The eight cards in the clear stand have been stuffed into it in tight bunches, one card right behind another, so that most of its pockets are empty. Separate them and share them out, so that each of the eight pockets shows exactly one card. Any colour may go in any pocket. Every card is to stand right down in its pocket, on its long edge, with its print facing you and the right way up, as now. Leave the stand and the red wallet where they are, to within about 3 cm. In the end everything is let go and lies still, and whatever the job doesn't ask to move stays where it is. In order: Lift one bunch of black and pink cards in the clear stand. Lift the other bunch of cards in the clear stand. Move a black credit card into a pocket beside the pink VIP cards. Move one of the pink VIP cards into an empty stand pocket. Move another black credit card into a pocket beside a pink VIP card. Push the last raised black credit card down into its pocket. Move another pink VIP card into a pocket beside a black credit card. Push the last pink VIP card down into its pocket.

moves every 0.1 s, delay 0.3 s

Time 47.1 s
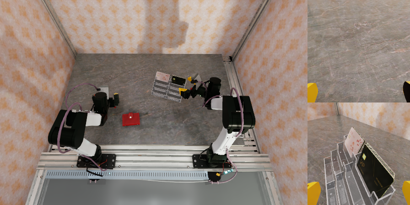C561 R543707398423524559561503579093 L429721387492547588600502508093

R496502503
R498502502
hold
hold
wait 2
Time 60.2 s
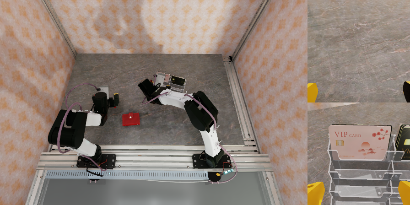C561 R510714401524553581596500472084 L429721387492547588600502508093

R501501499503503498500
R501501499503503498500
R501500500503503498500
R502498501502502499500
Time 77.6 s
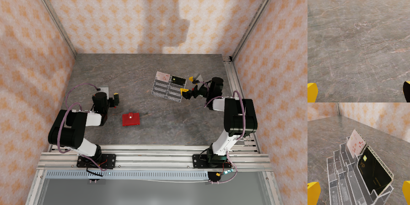C561 R545705396422523559561501580093 L429721387492547588600502508093

R501497506
R501498504
hold
hold
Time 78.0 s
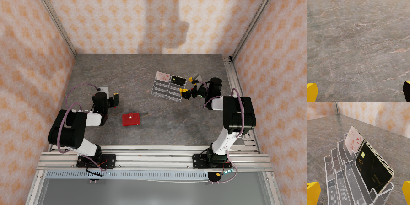C561 R544707398423524560562504578093 L429721387492547588600502508093

hold
hold
hold
R498503499
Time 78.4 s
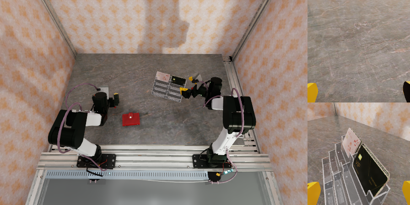C561 R545707399424524561563503578093 L429721387492547588600502508093

R496505500
R496505500
R496504502
R496502503
R497500503
R498499502
R500498502
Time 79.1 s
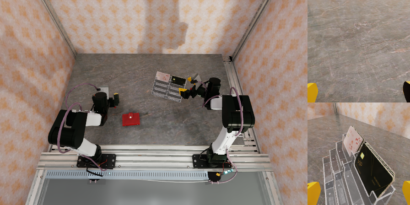C561 R543709399424524560562503578093 L429721387492547588600502508093

R501498501
hold
hold
hold
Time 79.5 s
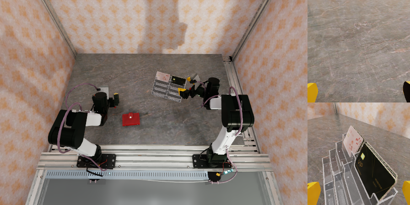C561 R542709399424524560562503578093 L429721387492547588600502508093

R502499499
R504499496
R505498497
R504496497
R503496497
R503496496
R503496496
R503496496
R503496496
R503496496
R503496496
R501497496
R500498496
R499501496
R499503496
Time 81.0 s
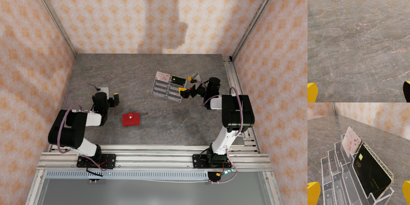C561 R543708400424524561563503578093 L429721387492547588600502508093

R499503497
R499502497
R499502498
hold
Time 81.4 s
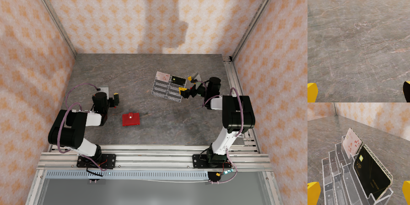C561 R543707399424524560563503578093 L429721387492547588600502508093

hold
hold
hold
R497501502
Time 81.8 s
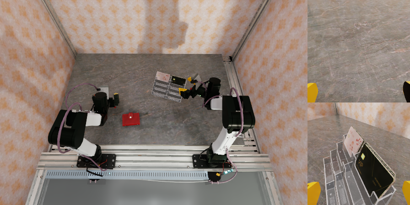C561 R543708399424524560562504578093 L429721387492547588600502508093

R495502504
R495502504
R496502505
R497502505
R497502505
R497502505
R497502505
R498502505
R499502505
R501501506
R501499505
R501498504
R501499502
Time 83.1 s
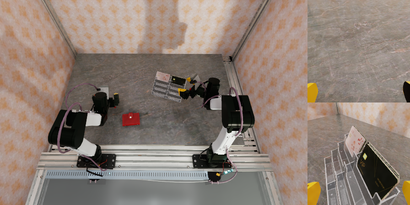C561 R542709399423524559562504579093 L429721387492547588600502508093

hold
hold
hold
R500500499500499500500
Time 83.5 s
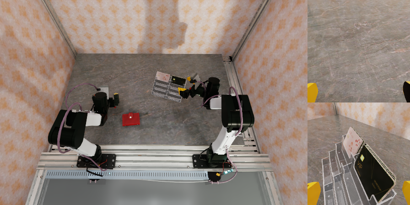C561 R542708400424524560562503578093 L429721387492547588600502508093

R499500498
R499500498
R499500498
R499500498
R499500498
R499500498
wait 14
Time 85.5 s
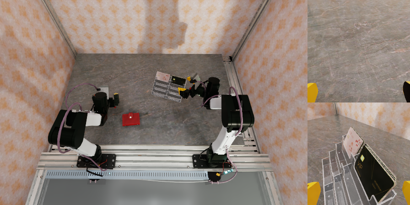C561 R542708400424524560562503578093 L429721387492547588600502508093

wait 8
R501499499500500501460
R501499499500500501460
R500500499500500500462
R501500500500500500482
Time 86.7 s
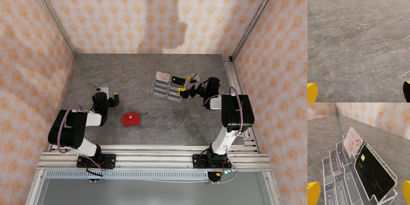C561 R542708399423524560562503578084 L429721387492547588600502508093

R501500500500500500491
hold
hold
hold
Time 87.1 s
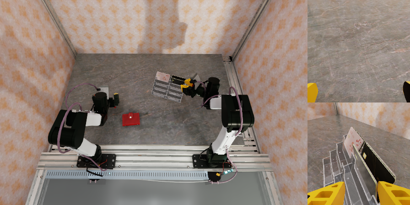C561 R542708399423524560562503579037 L429721387492547588600502508093

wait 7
R505499496500501500508
R509497492500502500509
R511495488500507499540
R513491487500512499540
R512486491498516496532
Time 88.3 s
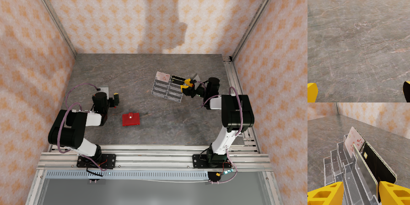C561 R542709398423524559561504579042 L429721387492547588600502508093

R512483497495519493512
R510479504490518490505
R507481506484516488500
R502488518483514488500
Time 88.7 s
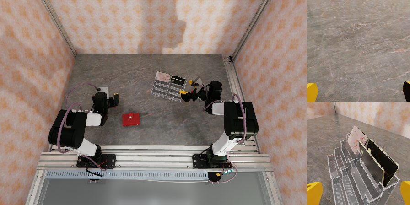C561 R544705393427525564566501575090 L429721387492547588600502508093

R498495525483512487500
R492508531484510488500
R489515536484510489500
R487520539485510489500
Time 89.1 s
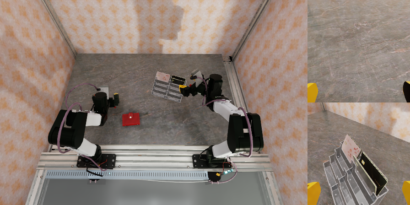C561 R543694396437537568574501567093 L429721387492547588600502508093

R488517538487509490500
R494511529491509492500
R497511526492508493500
R498513523492508494500
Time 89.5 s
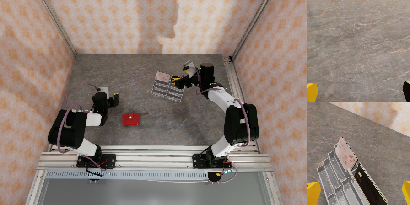C561 R536695406443550565576502565093 L429721387492547588600502508093

R496512524493507495500
R498516518495507496500
R501518513496507497500
R503518511497506497500
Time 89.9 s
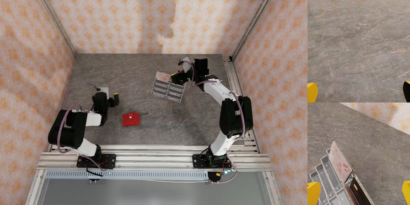C561 R534696411447556564577502563093 L429721387492547588600502508093

R503517511497506498500
R503517510498506498500
R502517510499505499500
R502517509499505499500
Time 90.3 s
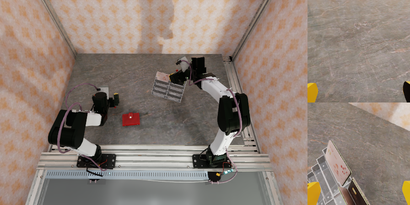C561 R533699413449559563578502563093 L429721387492547588600502508093

R502516509499505499500
R502515509499505499500
R502513509500505499500
R502512509500505499500
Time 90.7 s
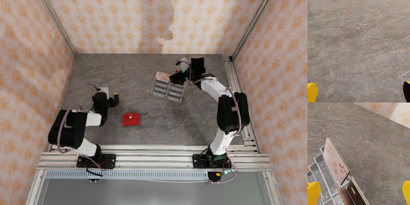C561 R533700413449560562578502562093 L429721387492547588600502508093

R502512509500505499500
R502511509500505499500
R502510507499504499500
R502505504500503500500
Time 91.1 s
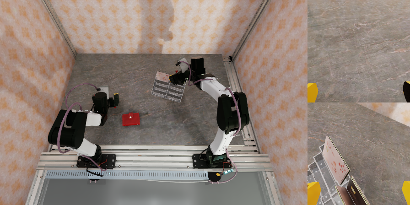C561 R533701414449560562578502562093 L429721387492547588600502508093

R502501503
R501499502
hold
hold
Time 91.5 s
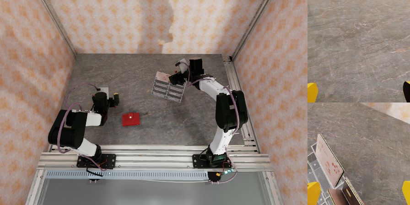C561 R533704415452561563580502559093 L429721387492547588600502508093

hold
hold
R500504500
R501507500
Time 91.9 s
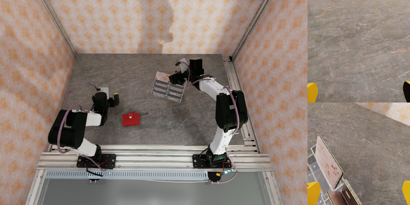C561 R533704416452560564581502559093 L429721387492547588600502508093

R501509500
R501510500
R501510501
R501508501
R501505501
R501502501
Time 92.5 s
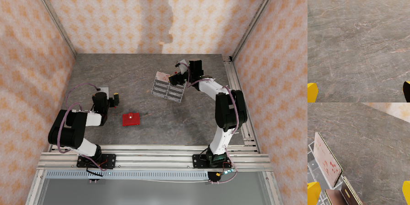C561 R533707415452560564581502559093 L429721387492547588600502508093

hold
hold
hold
hold
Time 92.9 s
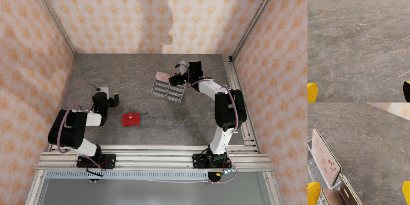C561 R533708415452560564581502559093 L429721387492547588600502508093

hold
R501501501
R501500502
R502500502
R503498502
R504497502
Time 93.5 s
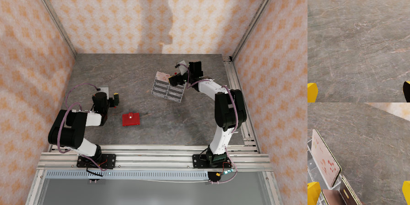C561 R533708415452560564581502559093 L429721387492547588600502508093

R505496502
R506496502
R507496502
R505496501
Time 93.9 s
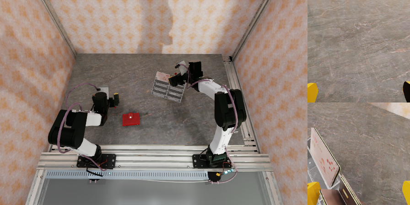C561 R534709416452560564581502559093 L429721387492547588600502508093

R503496500
R501496500
R500496499
R500496499
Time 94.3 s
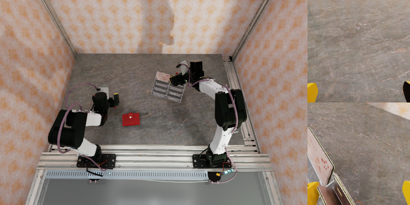C561 R536709416453560564582502558093 L429721387492547588600502508093

R500496499
R500496499
R499496499
R499497499
R499497499
R499497500
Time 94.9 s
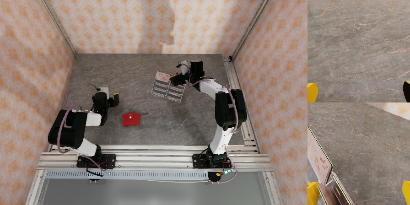C561 R536709416453560564581502558093 L429721387492547588600502508093

R500497500
R500497500
R500496501
R500496501
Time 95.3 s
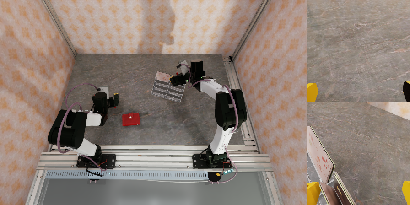C561 R536709416452560563580502559093 L429721387492547588600502508093

R500496502
R500496502
R500496501
R500498500
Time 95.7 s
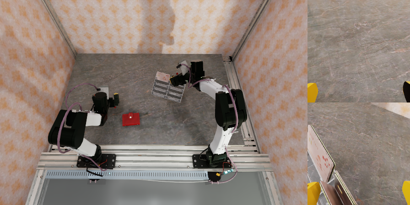C561 R536709416452561563580502559093 L429721387492547588600502508093

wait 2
R498498499499503499500
R496498498499504499500
R495497498497510498500
R497496499495515496500
R498494498493521496500
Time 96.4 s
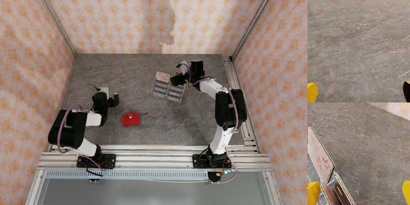C561 R536709416452561563580502559093 L429721387492547588600502508093

R502493499492525495500
R509495497493529496500
R513497496494530496500
R515500496495526497500
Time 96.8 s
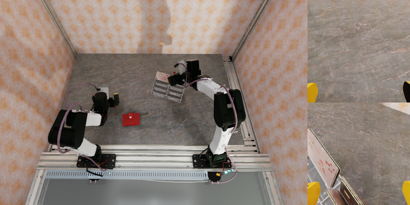C561 R533709415459565564586502552093 L429721387492547588600502508093

R515498498497522498500
R512495500500516499500
R509495500501512499500
R505494499501508499500
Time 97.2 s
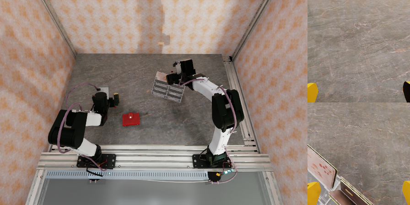C561 R535710414477571566595502531093 L429721387492547588600502508093

R503494499501506499500
R502494499502505499500
R501493499502505499500
R501493499502504500500
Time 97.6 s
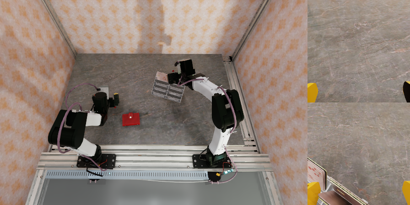C561 R537710414481572567597502525093 L429721387492547588600502508093

R501494500502503500500
R502496500
hold
hold
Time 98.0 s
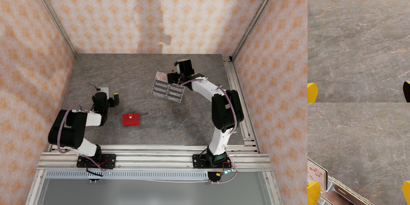C561 R537708414484571569598501521093 L429721387492547588600502508093

R499502499
R499502499
R499502499
R500502500
